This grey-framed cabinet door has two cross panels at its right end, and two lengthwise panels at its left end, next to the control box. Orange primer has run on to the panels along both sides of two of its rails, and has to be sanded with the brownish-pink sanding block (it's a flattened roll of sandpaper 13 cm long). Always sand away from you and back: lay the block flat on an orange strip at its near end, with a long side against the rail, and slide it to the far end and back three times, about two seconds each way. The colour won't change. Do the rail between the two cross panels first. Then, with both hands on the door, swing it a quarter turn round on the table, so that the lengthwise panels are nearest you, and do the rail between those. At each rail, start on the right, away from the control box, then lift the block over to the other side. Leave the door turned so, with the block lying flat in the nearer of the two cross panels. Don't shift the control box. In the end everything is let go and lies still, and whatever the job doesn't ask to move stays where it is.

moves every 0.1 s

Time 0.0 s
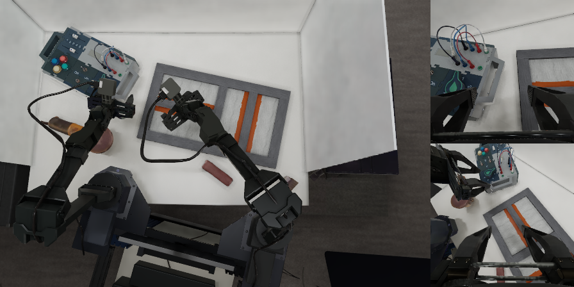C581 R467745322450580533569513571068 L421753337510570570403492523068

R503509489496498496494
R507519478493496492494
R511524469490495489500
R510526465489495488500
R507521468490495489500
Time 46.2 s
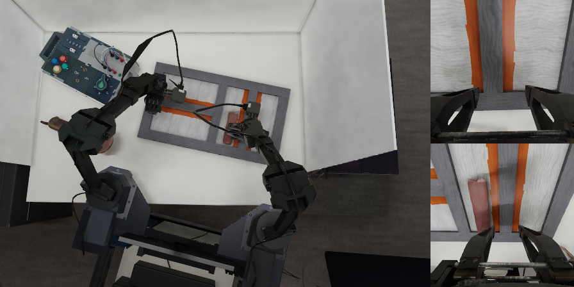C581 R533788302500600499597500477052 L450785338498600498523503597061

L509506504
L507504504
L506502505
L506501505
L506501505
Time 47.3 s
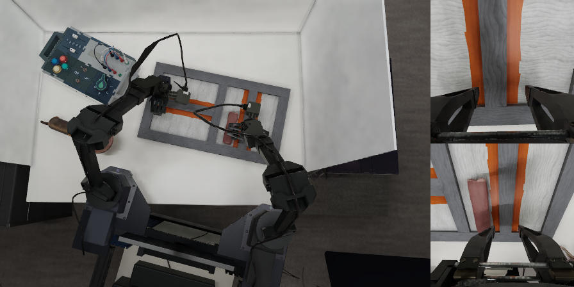C581 R533788302500600499597500478052 L452791339498600498523502597061

L502494503
L501495502
L501496501
L501495502
L501496501
L500498501
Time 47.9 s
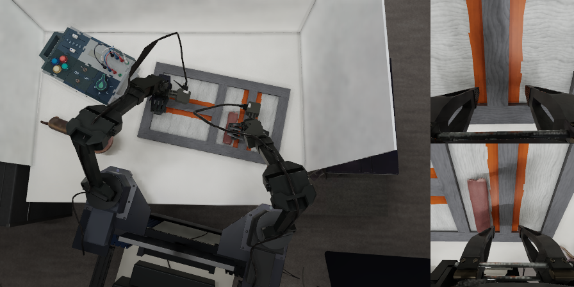C581 R533788302500600499597500478052 L453790340499600499523501597061

hold
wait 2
R499507500 L500507500
R500512501 L500513500
R500516501 L499517499
R500514499 L498517497
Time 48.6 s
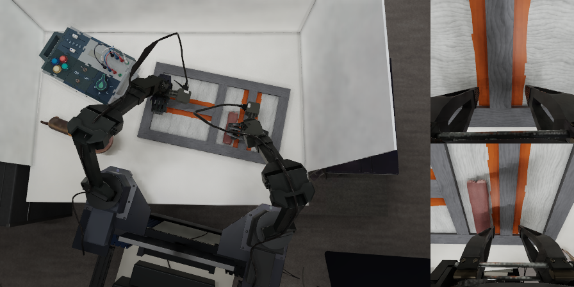C581 R533791303500600500597500478052 L454791341500600501523499597061

R500512498 L498516496
R501512498 L498516496
R501513498 L497516496
R501513498 L497516495
R501513498 L497517495
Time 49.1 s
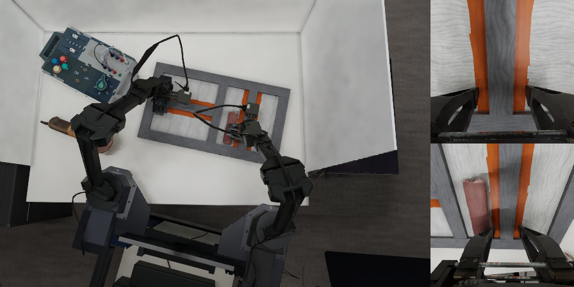C581 R533794303500600500598500478052 L454795341500600501523499597061

R501512498 L498516496
R501509497 L497513496
R501506497 L497510495
R501505497 L498508495
R501504498 L498507495
R501504498 L497507495
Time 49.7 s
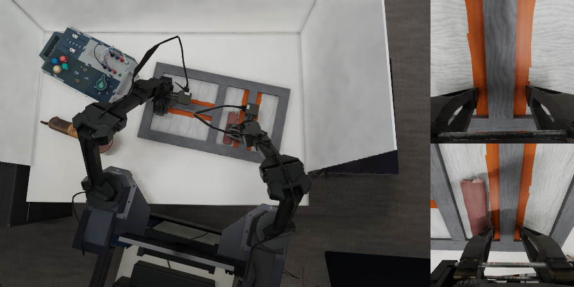C581 R533796303500600500598500478052 L454797341500600501523499597061

R501505497 L497507495
R501504498 L498506496
R501502499 L499505497
L499504497
L498504497
R501499499 L498501497
R501497499 L498498497
R501497500 L498498497
R500498501 L498498498
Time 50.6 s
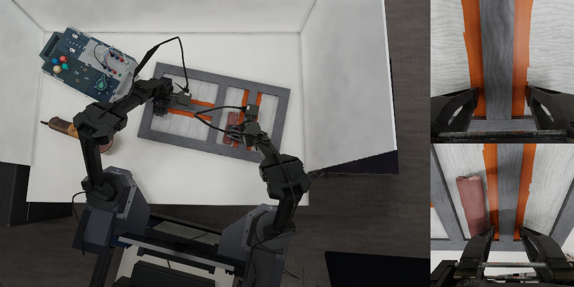C581 R533796302500600499598499478052 L453797340499600500523501597060

R500498501500500500460 L499498499500500500460
R500498501500500500460 L499498498500501500460
R500498501501500500461 L500498499500501500460
R500498503501501500465 L499499498499500500464
R500498502501501500465 L499499498499500500464
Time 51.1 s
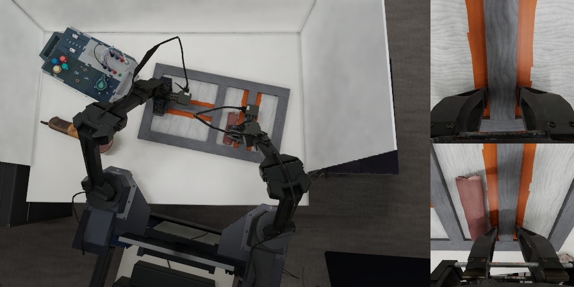C581 R533796302500600498598499478036 L453797341499600500523500597036

R500498503501501500465 L499499498499500500464
R500498503 L500499498
R500498503 L500498499
R500498503 L500498499
R500498502 L499499498
R499498502 L500498499
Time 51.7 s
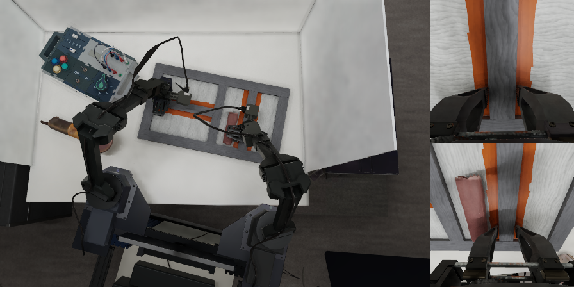C581 R533796302501600498598499478036 L453797340499600500522500597036

R499498501 L500498499
R499499501
R499499501
R499499501
R500499502
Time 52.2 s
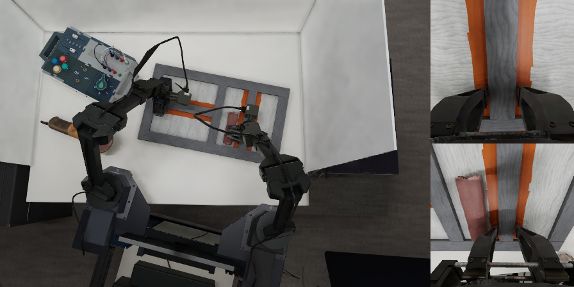C581 R533796302501600498598499479036 L453797340499600499522501598036

R499499502
R499494502 L500497500
R499489502 L500495501
R499490502 L500495501
R499492503 L500497502
R501493506502499501490 L500498500502499500490
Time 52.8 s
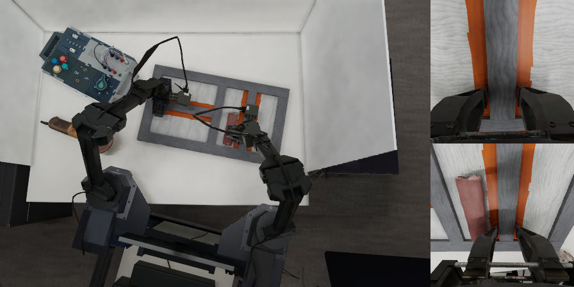C581 R533795301501600497598498479036 L453796339499600497521503598036

R503494508502497501490 L500498498502497500490
R506495512502494501490 L499499492502494500490
R509495516502491501490 L500499489503492499490
R512495521502487501490 L499499483503488499490
R513496524501485500490 L499499478502486500490
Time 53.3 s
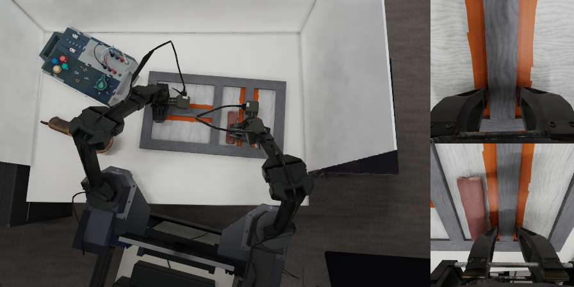C581 R536794304501600498599499489036 L452796333498600497511503599036

R514499527501483500490 L501500474502484500490
R514502527500481500490 L503501471502483500490
R513502528500481501490 L505501469502482499490
R512502528500481501490 L507500469502482499490
R511502529500481500490 L509501469502482499490
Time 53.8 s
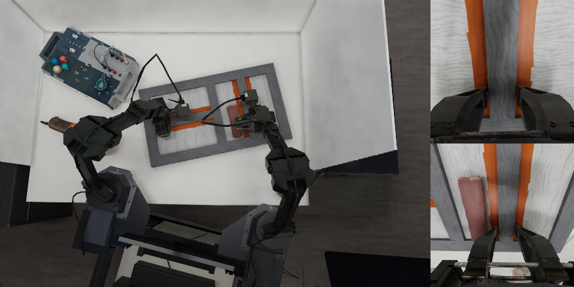C581 R542792316501600500598499521036 L453796317498600497479502598036

R509502530500481500490 L510501470502482500490
R508502531500481500490 L513501472502482500490
R507502531499481500490 L515500472502482499490
R505502531499481500490 L517500473502482499490
R504502531500481501490 L519500474502482499490
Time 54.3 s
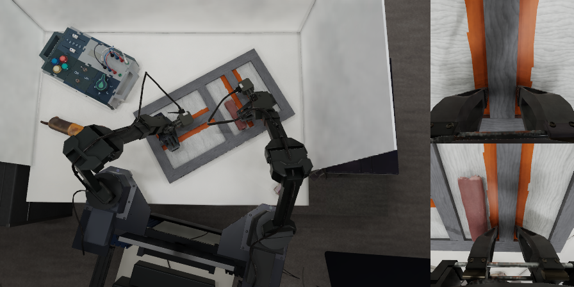C581 R543792328501600500587499549036 L458795303497600497451501587036

R503502531500481501490 L520501475502482499490
R500501531500481501490 L522501476502482499490
R498501531500480500490 L523501477502482499490
R497500531500480500490 L524501477502482499490
R494500530500480500490 L525502479502482500490
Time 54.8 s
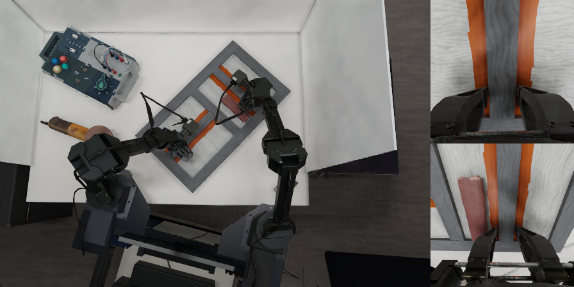C581 R542793341501600500569500572036 L467795292498600499427499569036

R492499530500480500490 L526502481501482500490
R491499530500480500490 L529502483501482500490
R490499529501479500490 L530504484501481500490
R487499529501479500490 L532504485501481500490
R486499528501479500490 L531504487500482500490
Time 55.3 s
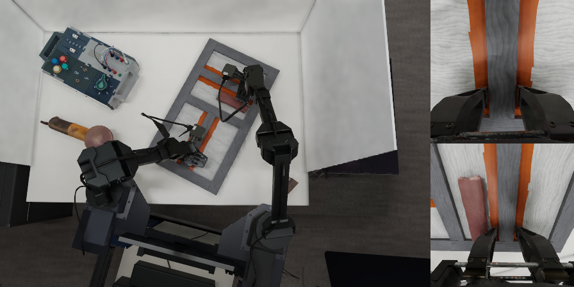C581 R536793352501600499546500589036 L479794283498600499411498545036

R491498520501486500490 L522504493500488500490
R491497517501487500490 L520505495500489500490
R491496517502487500490 L520505496500489500490
R490496516502487500490 L521505495500489500490
R491497514501488500490 L517505496500490500490
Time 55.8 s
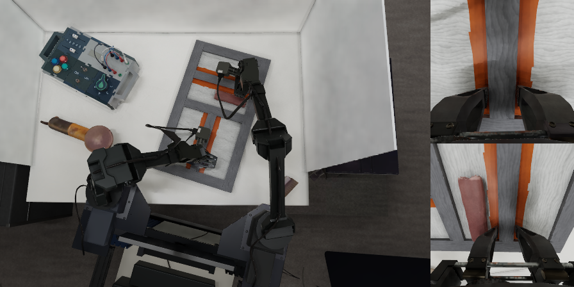C581 R532793358501600499531501595036 L487795281498600499405498530036

R492496513501490500490 L515505498500492500490
R493496511501491501490 L513504498500493500490
R494496509501492501490 L510504499501495500490
R497499507502494500490 L507505499501497500490
R498502505502496500490 L504506499
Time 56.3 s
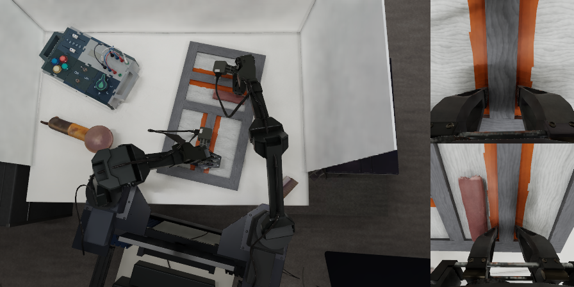C581 R530793360500600499524501597036 L490795280498600500403498523036

R498504505502497500490 L503507500
R499505504501497500490 L504506500
R500504504501497500490 L504505499
R500503504501497500490 L505504499
R500502503501497500490 L505504499
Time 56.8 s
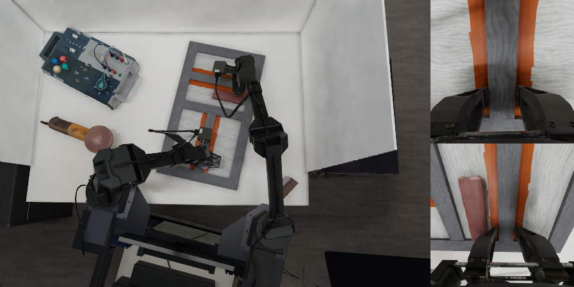C581 R530794360500600500524500597036 L489795280497600500403497523036

R500502503501497500490 L505504499
R500502503501497500490 L505503499
R499501503501497500490 L504502499
R500500502 L503501498
L503500499
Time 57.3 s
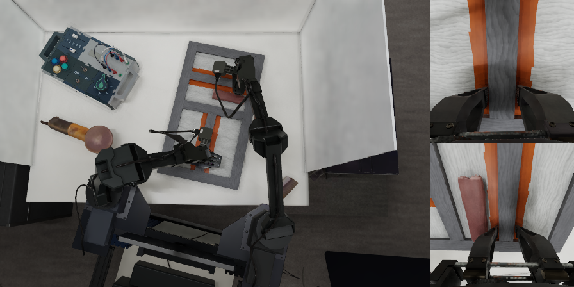C581 R530795361500600500522500597036 L490796280497600500403497522036

L502500499
hold
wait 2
R501499500500499500515 L500500499499500500522
R500499500500499500515 L500500499500500500522
R500499500500501500513 L499500500500500501518
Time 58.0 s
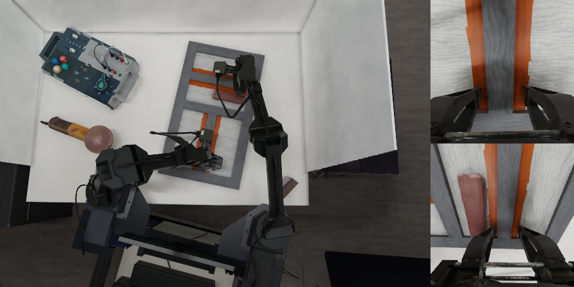C581 R531794362501600502519498598049 L491796279498600499403498523055

R498501497499503501500 L497500505
R498501497 L497500507
R498501496 L497500506
R499501497 L498500505
R499495497 L499485502
